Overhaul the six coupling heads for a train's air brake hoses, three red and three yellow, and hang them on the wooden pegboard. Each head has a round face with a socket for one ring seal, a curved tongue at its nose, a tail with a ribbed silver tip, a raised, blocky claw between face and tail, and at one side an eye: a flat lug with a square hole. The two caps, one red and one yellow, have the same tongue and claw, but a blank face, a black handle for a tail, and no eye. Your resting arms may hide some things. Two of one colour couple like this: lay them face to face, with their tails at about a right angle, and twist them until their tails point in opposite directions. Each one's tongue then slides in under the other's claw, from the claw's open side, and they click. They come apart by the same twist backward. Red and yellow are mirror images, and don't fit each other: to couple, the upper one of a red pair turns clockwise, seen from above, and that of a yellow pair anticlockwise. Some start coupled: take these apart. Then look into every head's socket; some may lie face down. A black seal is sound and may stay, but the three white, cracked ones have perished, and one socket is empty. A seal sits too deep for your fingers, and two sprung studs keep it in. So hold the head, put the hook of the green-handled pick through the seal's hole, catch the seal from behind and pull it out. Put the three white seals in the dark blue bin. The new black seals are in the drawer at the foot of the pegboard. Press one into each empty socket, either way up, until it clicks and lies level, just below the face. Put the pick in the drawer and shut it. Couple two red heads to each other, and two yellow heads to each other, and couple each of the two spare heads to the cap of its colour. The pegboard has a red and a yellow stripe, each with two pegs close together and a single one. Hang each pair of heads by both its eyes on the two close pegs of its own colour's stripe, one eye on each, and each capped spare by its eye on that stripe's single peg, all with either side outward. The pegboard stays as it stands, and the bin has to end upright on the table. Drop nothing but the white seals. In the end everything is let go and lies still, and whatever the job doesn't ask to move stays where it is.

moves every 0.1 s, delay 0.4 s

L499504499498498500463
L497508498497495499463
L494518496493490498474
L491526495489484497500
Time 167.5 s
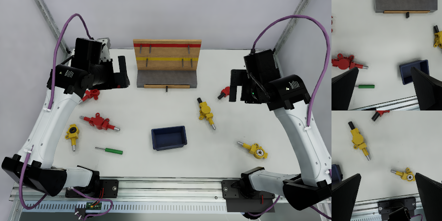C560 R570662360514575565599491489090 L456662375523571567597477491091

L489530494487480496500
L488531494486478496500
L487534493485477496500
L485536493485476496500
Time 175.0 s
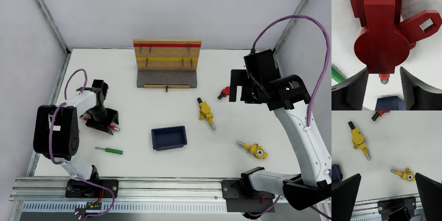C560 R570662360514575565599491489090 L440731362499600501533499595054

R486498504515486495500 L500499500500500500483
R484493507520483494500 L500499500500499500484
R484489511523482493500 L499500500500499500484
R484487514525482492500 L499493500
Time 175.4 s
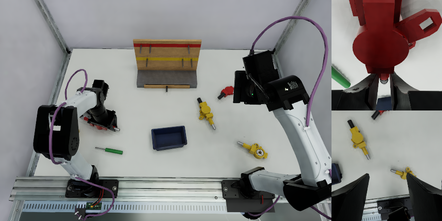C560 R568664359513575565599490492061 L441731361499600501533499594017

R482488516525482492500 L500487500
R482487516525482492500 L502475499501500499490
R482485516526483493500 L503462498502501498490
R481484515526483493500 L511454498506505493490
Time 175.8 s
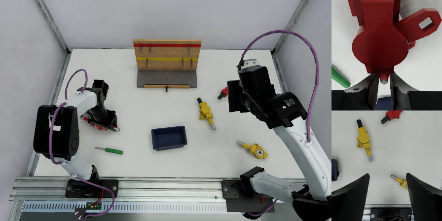C560 R563666357502565576598485510061 L441731361499600501533499594017

R480483514526482494500 L519452497510508489490
R480482513526482494500 L527457492512512484490
R479482513526481494500 L531461488512514482490
R475482511526480495500 L534466486512516480490
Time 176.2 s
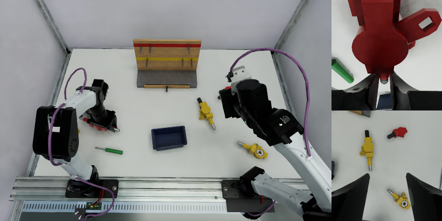C560 R558669359490551585593475526061 L441726360501600500534500594017

R473481510525478495500 L535469483512516480490
R472480509525478495500 L536469484512517479490
R472479508526477496500 L537468485513517478490
R473480507526477496500 L537466488515517477490
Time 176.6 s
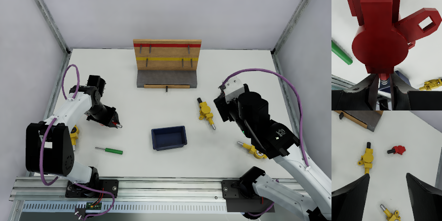C560 R555669360480538590587464534061 L447716358514598510541485590017

R473480505526477496500 L538466488516517477490
R474478505526477496500 L539464490517517477490
R473478504527477496500 L540463492518517476490
R473478503527477496500 L540462493518517475490
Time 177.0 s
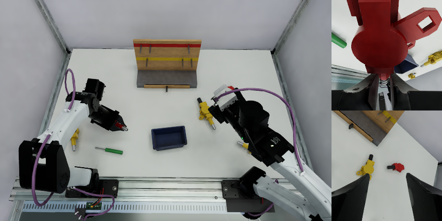C560 R548671362464524590576451544061 L456709352533593515549470582017

R473478501527476496500 L539461492518517475490
R473477500527476496500 L539460492519517475490
R473477499527476496500 L539458492519517474490
R472481498527476495500 L539457492520517473490
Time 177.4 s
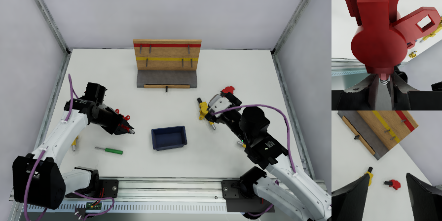C560 R542672363446511583561438548061 L467702346554582518552450569017

R472482496527475495500 L539455492519517473490
R474481495527475495500 L539453491519517472490
R475480494528476495500 L539451491519517472490
R475480493528476495500 L539450490519516472490
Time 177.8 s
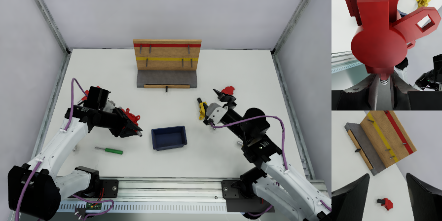C560 R537671364432501573550427547061 L475696342569570518551435556017

R476482491528476495500 L538449490520516471490
R477483491528476495500 L537447489520516471490
R480484491527477495500 L534447490520516471490
R484483491523482497500 L526452493518513476490
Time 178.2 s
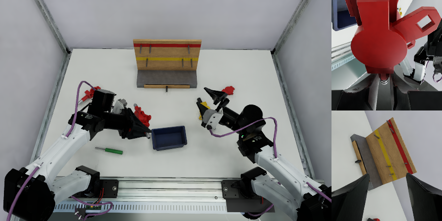C560 R529672366417496555533416543061 L486688338585551513543419540017

R487481492522484498500 L522456494517511478490
R488478493521486499500 L519461494515510481490
R489480496519488498500 L518465493514510482490
R491480498517489499500 L515467493513509483490
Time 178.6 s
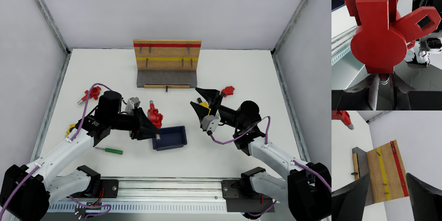C560 R523674365407494536519408534061 L496681334594532506530408526017

R493479498515492500500 L510470495512507486490
R493482499514492499500 L508472495512506487490
R492485499514491498500 L508472496511506488490
R491486501515490498500 L508474495511506488490
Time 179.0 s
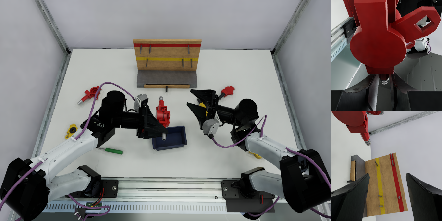C560 R520674364403493524514405527061 L501676333597523501522404519017

R491488501514490498500 L507476495510505489490
R492489501514491498500 L505477496510504490490
R493487500514491498500 L503478497509504491490
R495487500512494499500 L502481498508503492490
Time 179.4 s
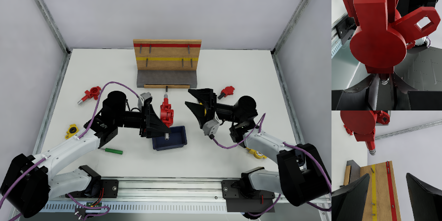C560 R518672363402493516510402519061 L503674332599517498517403515017

R497489501508496500500 L501482498508503493490
R499491501505498500500 L501482498508502493490
R500492502504499501500 L501482497508502493490
R500491503504499501500 L501483498507502494490
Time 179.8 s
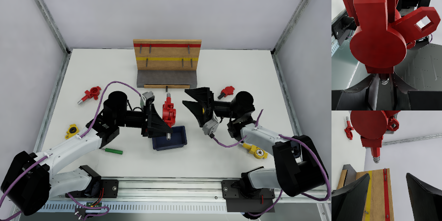C560 R516672364400494506506401510061 L504672331599514497514402513017

R500491503504499501500 L500486498506502495490
R500492503 L500489499505501496490
R500494502 L500491500504500497490
R500497501 L500493501503500498490
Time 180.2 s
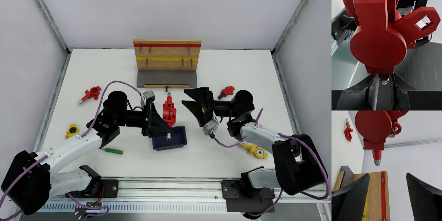C560 R515672363400494504506401508061 L504671331599512496512401511017

L500495501
L500496500
L500497501
L500497501
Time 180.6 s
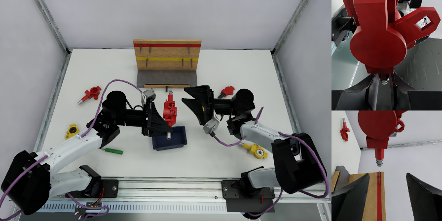C560 R515669364400493503507400505061 L505669331600508495509401507017

L500498501
hold
hold
hold
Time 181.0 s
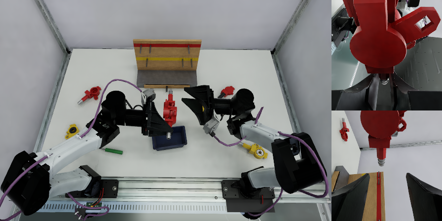C560 R515669364400493503507400505061 L504668330600508495508401506017

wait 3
R496501500499501499500
R491501501498501499500
R482503502496501498500
R477504503495501497500
R478506504495502497500
R482508506495503497500
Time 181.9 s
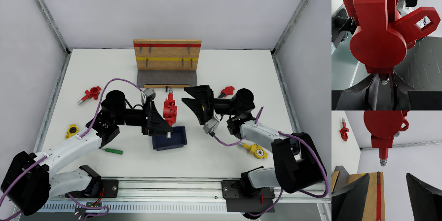C560 R515669364400494503506400505061 L505668330600508495508400506017

R485510506496504497500
R485508504497503498500
R488505503498503498500
R489504503498502499500
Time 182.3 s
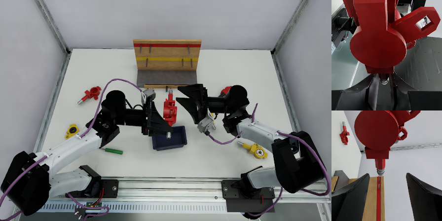C560 R509669364400495502505400507061 L505668330600508495508401506017

R490503503
R489503502
R490502501
R492501500
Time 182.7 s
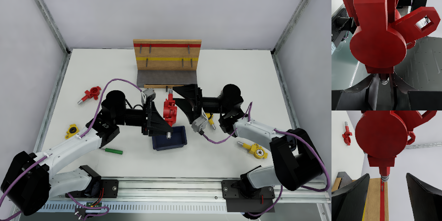C560 R505670365400497503504400509061 L505668330600508495508401506017

R493500500
R495502500
R496502500
R497502500
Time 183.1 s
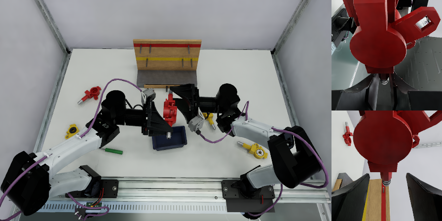C560 R503670365400497503503401510061 L505668330600508495508401506017

R497501500
R497501500
R497501500
R498501500
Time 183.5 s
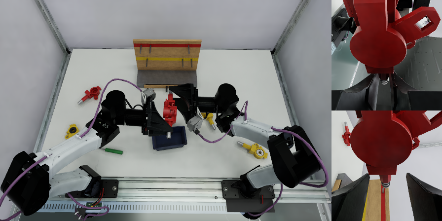C560 R502670365400497504504401510061 L505668330600508495508401506017

hold
hold
hold
hold
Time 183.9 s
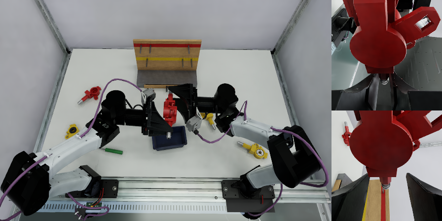C560 R502670365400497504503401510061 L505668330600508495508401506017

hold
R499500498
R499501496
R499501496
R500501497
R501501498
R501501498
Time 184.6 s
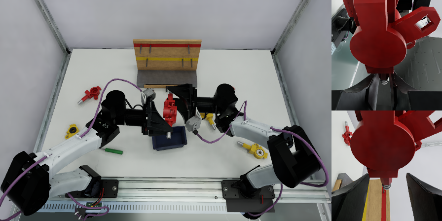C560 R501671365400497504503401510061 L505668330600508495508401506017

R501501498
R501501498
R501501498
R501501498
R501501498
R501501498
R501501498
R501501498
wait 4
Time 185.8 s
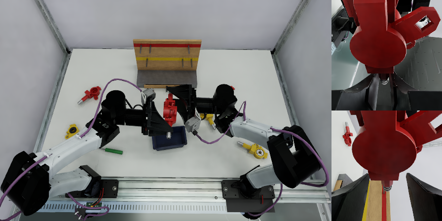C560 R501671365400497505503401511061 L505668330600508495508401506017

hold
R500500500500500500460
R500500500500500500460
R500500500500500500460
R500500500500500500478
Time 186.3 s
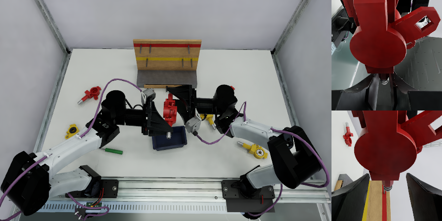C560 R501671365400497504503401511061 L505668330600508495508401506017

R500500500500500500483
R500500500500500500484
R500500500500500500484
R500500500500500500484
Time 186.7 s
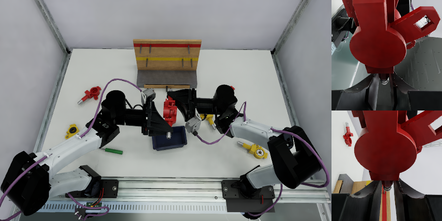C560 R501671365400497505503401510017 L505668330600508495508401506017

R500502500497500501490 L500502500503500500490
R500503500494500502490 L500504500506500499490
R500508499486499503490 L500508501514501499490
R499513498479498504490 L500513501521501498490
R498517497473497504490 L499517502526502498490
R497521495469497503490 L499520503529502498490
R497524494467496502490 L499523504530502498490
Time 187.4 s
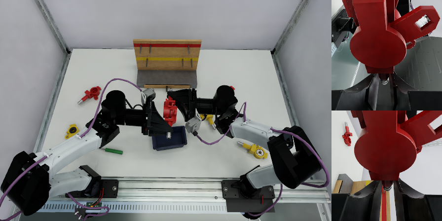C560 R501671365400496505505401512017 L505668330600508495508400502017

R497525493465496501490 L500524504531502498490
R496525494467497501490 L499523503530502498490
R496524494468497501490 L499522503528502498490
R496520501475498500490 L500518497521502499490
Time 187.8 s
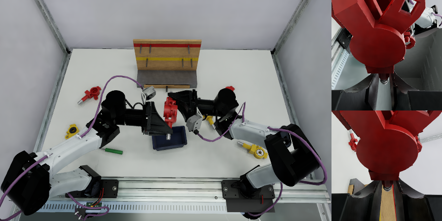C560 R501672364400493506509405530017 L504670331600508495506402482017

R496517508481498500490 L501515492515502499490
R498514515487499499490 L500512485509501500490
R499508519492499500490 L499512482504501500490
R499497519498499501490 L499513480
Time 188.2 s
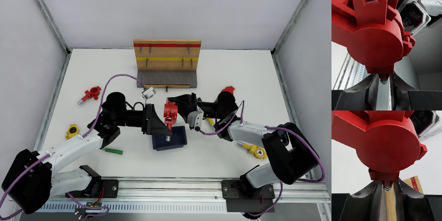C560 R501677362400492505510418556017 L504674331600507495504411454017

R499490519 L499515484498500503490
R498488517502498503490 L499517487496499504490
R499490515502498502490 L499518488495499504490
R499492516501498502490 L499521488494499505490
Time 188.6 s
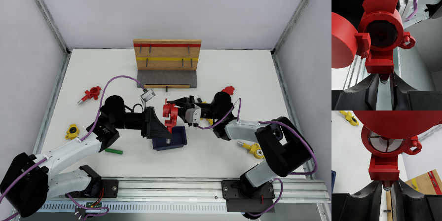C560 R501684364400495506508426566017 L504673328600504494500417445017

R499491515502498502490 L499523488493499506490
R499491513502498502490 L499523491493499506490
R499491510 L499522494493499506490
R499491508 L499523496493500506490
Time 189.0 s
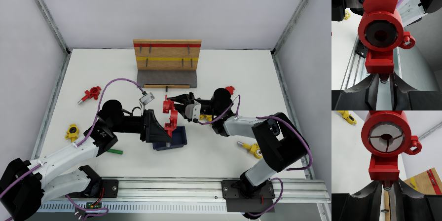C560 R500684367400495506508425566017 L504671325600502494498418442017

R499491508 L499523496492500506490
R499491508 L499523496492500506490
R499493507 L499523496492500506490
R500496503 L499520496493500506490
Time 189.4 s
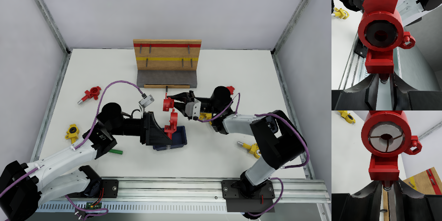C560 R500684369400495505508425566017 L504671323600502495499419442017

L500513498495500504490
L500506499497500502490
L500503500
hold
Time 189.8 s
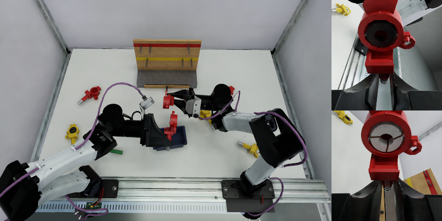C560 R500681371400493504508424565017 L504675322600505495502416445017

hold
hold
hold
R506503501498502497490 L499502499501500503490
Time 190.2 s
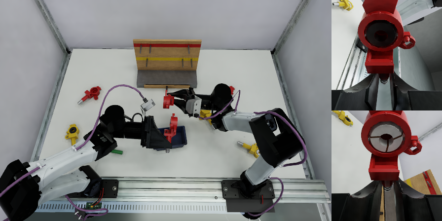C560 R500681371400493504508424565017 L504677322600507495504415447017

R513506502497503494490 L498505498501500506490
R526512502495504487490 L493512497501500512490
R537513500495504483490 L489513497503500516490
R532512497496503484490 L490506499505500513490
R533518495494502482490 L483508503505500515490
